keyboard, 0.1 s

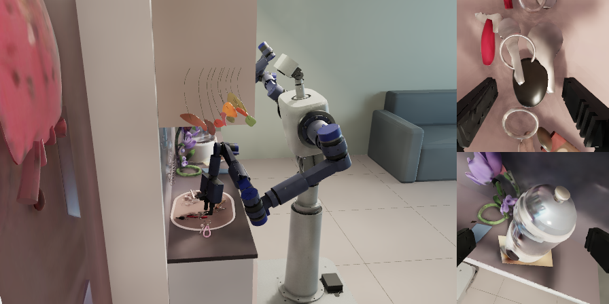R 13 438 2244, -79 60 -11, -39 -35 85, 82. L -89 849 1582, -14 99 -10, -42 3 91, 49. Camera 871, 0 34 94, 100 0 0

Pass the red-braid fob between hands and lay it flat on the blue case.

L> f1 s1 x5
